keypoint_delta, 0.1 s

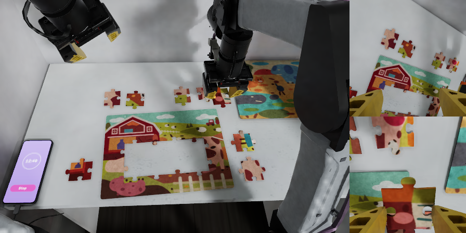R 131 488 403, 0 100 0, 100 0 10, 44. L -147 320 382, 11 91 39, 84 -30 46, 56. Camera 571, 2 83 56, 100 -2 0

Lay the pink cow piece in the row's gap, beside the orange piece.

R469490510505500501496500496 L500500500504499502496501498
